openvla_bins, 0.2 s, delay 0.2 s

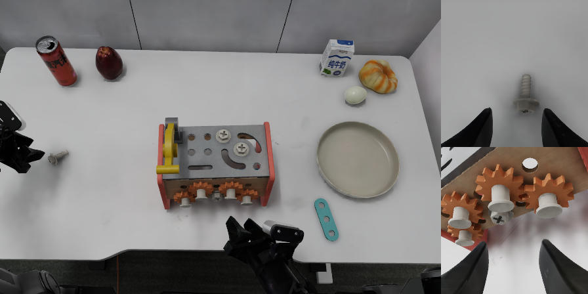R 42 159 736, -41 -52 75, 78 22 58, 39. L -432 3 823, 31 5 95, 72 64 -27, 37. Camera 851, 3 -41 -91

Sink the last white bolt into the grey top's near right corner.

128 128 128 128 128 128 98 126 131 129 127 129 126 97
